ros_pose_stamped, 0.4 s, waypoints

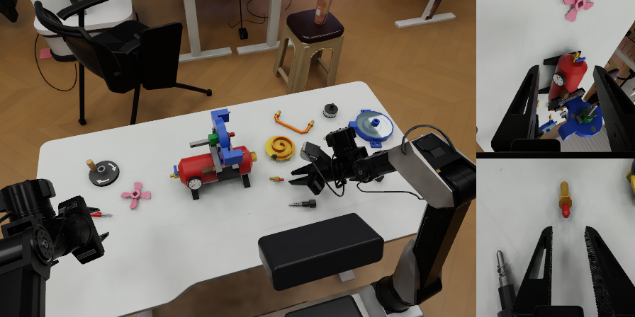R 350 -173 38, 40 66 -64, 83 -56 -6, 28. L 273 315 199, 50 -17 -85, 86 16 48, 46. Camera -51 109 805, 55 -16 -82, -27 -96 0
right_pose: {position: {x: 0.3497, y: -0.1729, z: 0.0381}, orientation: {x: -0.804, y: -0.415, z: -0.363, w: 0.223}}
right_gripper: {position: 0.0275}
left_pose: {position: {x: 0.2734, y: 0.3145, z: 0.1987}, orientation: {x: 0.637, y: 0.719, z: 0.110, w: 0.254}}
left_gripper: {position: 0.0456}

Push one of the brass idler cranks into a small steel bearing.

right_pose: {position: {x: 0.3637, y: -0.1500, z: 0.0160}, orientation: {x: -0.808, y: -0.412, z: -0.355, w: 0.228}}
right_gripper: {position: 0.0262}
left_pose: {position: {x: 0.2734, y: 0.3145, z: 0.1987}, orientation: {x: 0.638, y: 0.719, z: 0.109, w: 0.253}}
left_gripper: {position: 0.0460}
